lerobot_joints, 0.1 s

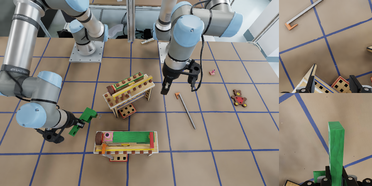R joints 86 -56 77 -97 -85 20, 647 -261 111, -24 10 -96, -41 -91 0, 17. L joints -97 -99 -88 -82 90 -78, 540 172 288, -1 0 -100, 94 -33 -1, 59. Camera 869 24 809, -50 5 -87, 2 100 4
{"right_j1.pos": 85.8, "right_j2.pos": -56.0, "right_j3.pos": 76.6, "right_j4.pos": -97.0, "right_j5.pos": -84.9, "right_j6.pos": 19.9, "right_grip.pos": 19, "left_j1.pos": -97.3, "left_j2.pos": -99.0, "left_j3.pos": -88.0, "left_j4.pos": -82.3, "left_j5.pos": 90.1, "left_j6.pos": -77.6, "left_grip.pos": 68}

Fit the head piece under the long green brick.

{"right_j1.pos": 86.2, "right_j2.pos": -58.2, "right_j3.pos": 76.5, "right_j4.pos": -95.0, "right_j5.pos": -84.8, "right_j6.pos": 20.3, "right_grip.pos": 0, "left_j1.pos": -97.5, "left_j2.pos": -98.6, "left_j3.pos": -87.6, "left_j4.pos": -83.0, "left_j5.pos": 90.1, "left_j6.pos": -77.8, "left_grip.pos": 83}
